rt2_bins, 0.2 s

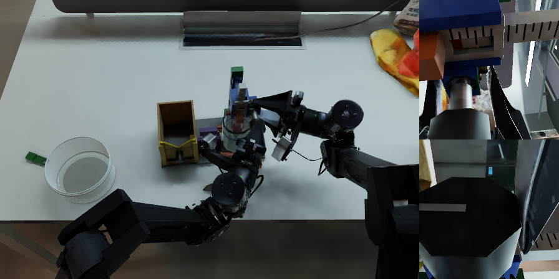R 489 -75 175, 20 98 6, 0 -6 100, 39. L 432 -76 174, 96 -26 9, -11 -5 99, 33. Camera -4 -5 852, 51 4 -86, 6 -100 0

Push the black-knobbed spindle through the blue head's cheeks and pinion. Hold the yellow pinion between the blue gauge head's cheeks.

0 128 128 128 128 128 128 255 128 128 128 135 129 128 255
